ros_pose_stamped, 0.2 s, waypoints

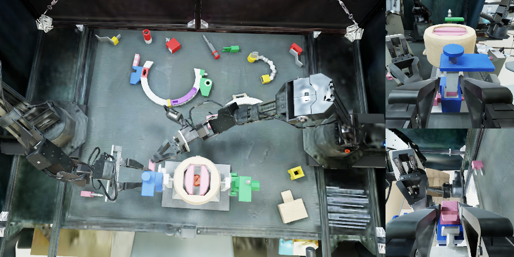R -109 115 124, -51 86 -3, 4 -2 -100, 21. L -165 122 168, -3 -96 -27, -100 3 0, 26. Camera -254 -10 1008, 27 1 -96, 4 -100 0
right_pose: {position: {x: -0.1092, y: 0.1147, z: 0.1238}, orientation: {x: -0.692, y: -0.196, z: 0.176, w: 0.672}}
right_gripper: {position: 0.0214}
left_pose: {position: {x: -0.1646, y: 0.1217, z: 0.1675}, orientation: {x: 0.556, y: -0.573, z: 0.418, w: 0.434}}
left_gripper: {position: 0.0263}

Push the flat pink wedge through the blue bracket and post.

right_pose: {position: {x: -0.1102, y: 0.1145, z: 0.1206}, orientation: {x: -0.690, y: -0.192, z: 0.181, w: 0.674}}
right_gripper: {position: 0.0000}
left_gripper: {position: 0.0274}
